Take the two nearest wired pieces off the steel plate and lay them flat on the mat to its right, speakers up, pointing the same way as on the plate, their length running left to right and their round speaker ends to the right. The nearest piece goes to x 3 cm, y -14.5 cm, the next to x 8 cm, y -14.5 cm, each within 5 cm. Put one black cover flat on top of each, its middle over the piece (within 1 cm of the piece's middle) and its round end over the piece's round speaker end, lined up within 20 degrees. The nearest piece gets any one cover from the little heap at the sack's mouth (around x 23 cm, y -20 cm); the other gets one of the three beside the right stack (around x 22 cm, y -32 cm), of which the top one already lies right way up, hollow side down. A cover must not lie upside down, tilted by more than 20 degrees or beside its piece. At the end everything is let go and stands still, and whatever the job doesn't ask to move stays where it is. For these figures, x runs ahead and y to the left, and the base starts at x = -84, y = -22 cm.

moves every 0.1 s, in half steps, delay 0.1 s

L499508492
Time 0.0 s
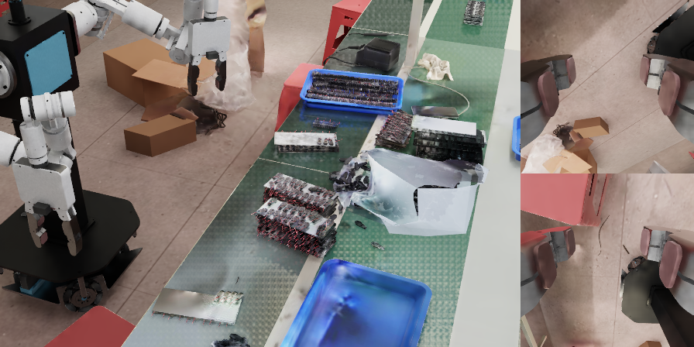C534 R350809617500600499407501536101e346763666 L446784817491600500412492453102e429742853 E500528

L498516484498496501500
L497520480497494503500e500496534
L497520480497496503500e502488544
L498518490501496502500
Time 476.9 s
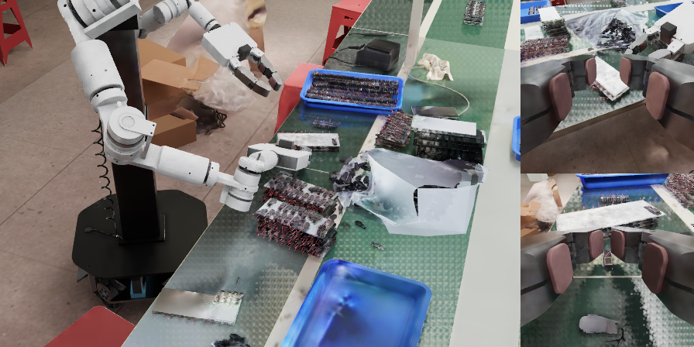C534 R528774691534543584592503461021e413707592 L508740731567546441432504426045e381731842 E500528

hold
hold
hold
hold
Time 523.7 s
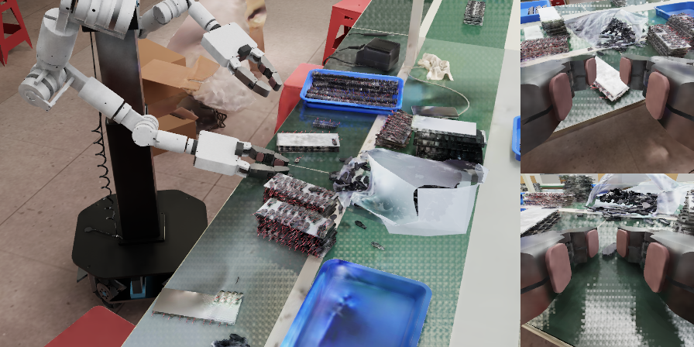C534 R517778670597525496495504400035e345705693 L508740730566546441432504426046e381731842 E500528

hold
hold
hold
hold
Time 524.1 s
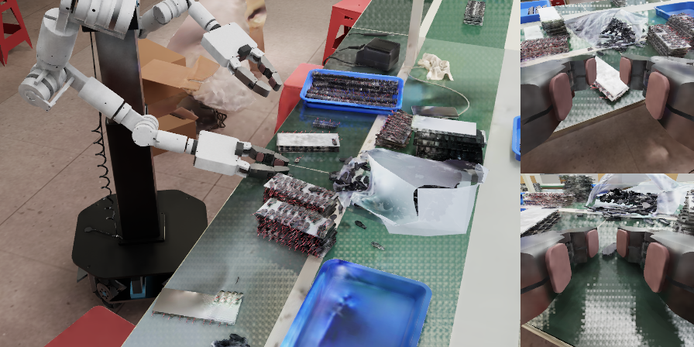C534 R517778670597525496495504400035e345705693 L508740730566546441432504426046e381731842 E500528

hold
hold
hold
hold
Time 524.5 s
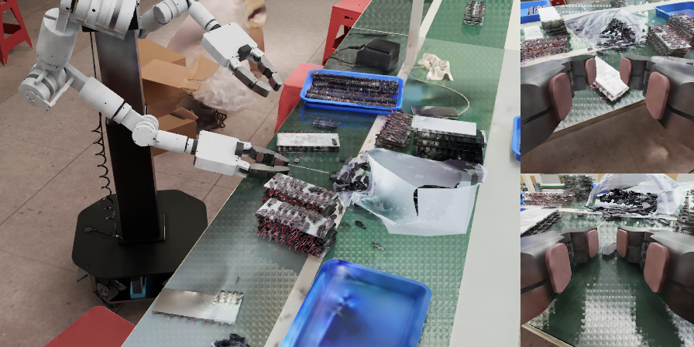C534 R517778670597525496495504400035e345705693 L508740730566546441432504426046e381731842 E500528

hold
hold
hold
hold
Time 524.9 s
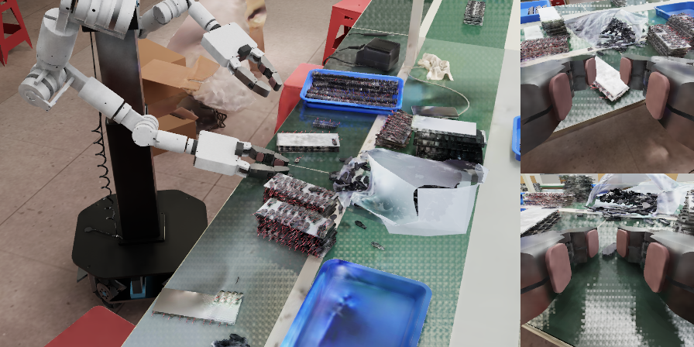C534 R517778670597525496495504400035e345705693 L508740730566546441432504426047e381731842 E500528

hold
hold
hold
hold
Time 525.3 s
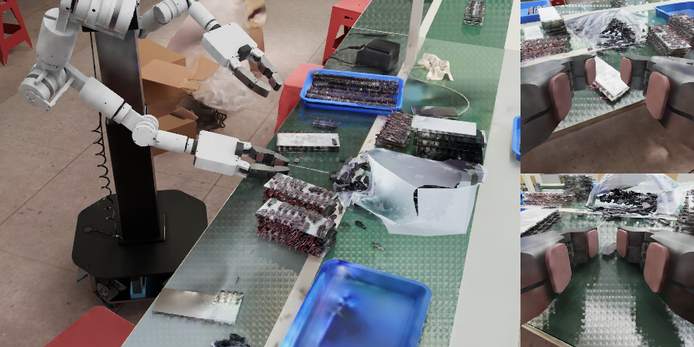C534 R517778670597525496495504400035e345705693 L508740730566546441432504426047e381731842 E500528

hold
hold
hold
hold
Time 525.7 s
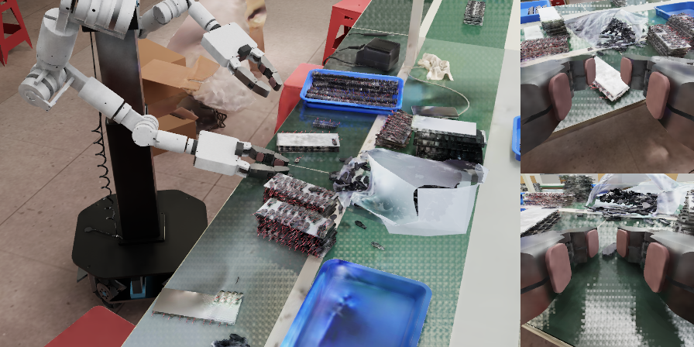C534 R517778670597525496495504400035e345705693 L508740730566546441432504426047e381731842 E500528

hold
hold
hold
hold
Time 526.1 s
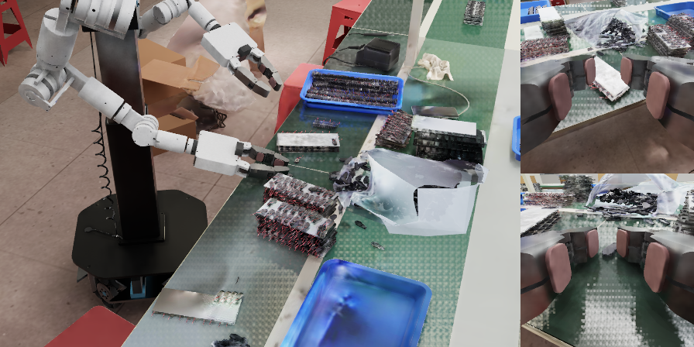C534 R517778670597525496495504400035e345705693 L508740730566546441432504426047e381731842 E500528

hold
hold
hold
hold
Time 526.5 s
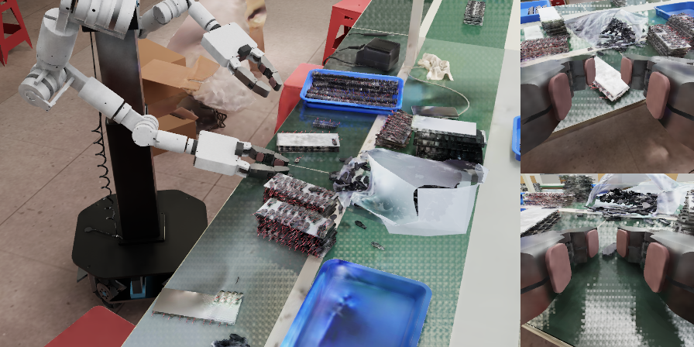C534 R517778670597525496495504400035e345705693 L508740730566546441432504426048e381731842 E500528

hold
hold
hold
hold
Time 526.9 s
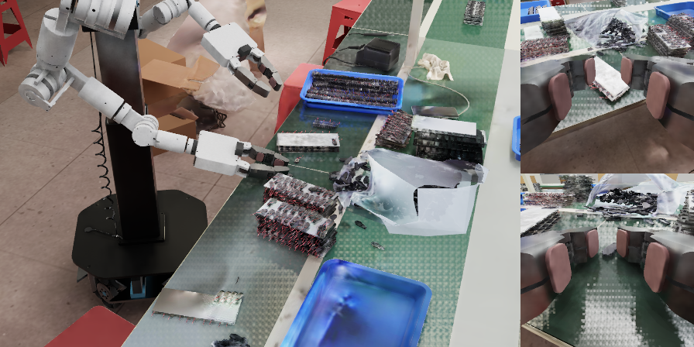C534 R517778670597525496495504400035e345705693 L508740730566546441432504426048e381731842 E500528

hold
hold
hold
hold
